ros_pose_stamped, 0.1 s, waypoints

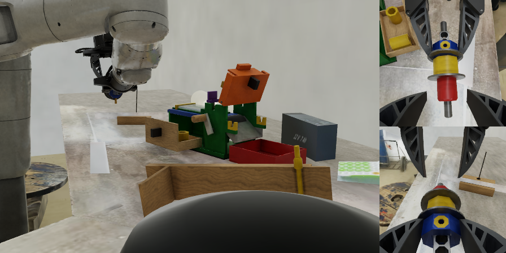R 298 154 162, -1 93 -37, 100 1 0, 36. L 298 229 197, 0 -50 -87, -100 1 0, 54. Camera 49 -1060 294, 37 91 -19, 93 -37 0
right_pose: {position: {x: 0.2979, y: 0.1544, z: 0.1616}, orientation: {x: -0.583, y: -0.588, z: -0.395, w: 0.397}}
right_gripper: {position: 0.0359}
left_pose: {position: {x: 0.2976, y: 0.2294, z: 0.1966}, orientation: {x: 0.681, y: -0.685, z: 0.183, w: 0.184}}
left_gripper: {position: 0.0537}

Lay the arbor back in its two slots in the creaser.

right_pose: {position: {x: 0.2973, y: 0.1547, z: 0.1607}, orientation: {x: -0.583, y: -0.588, z: -0.395, w: 0.398}}
right_gripper: {position: 0.0224}
left_pose: {position: {x: 0.2970, y: 0.2212, z: 0.1803}, orientation: {x: 0.684, y: -0.680, z: 0.186, w: 0.185}}
left_gripper: {position: 0.0444}
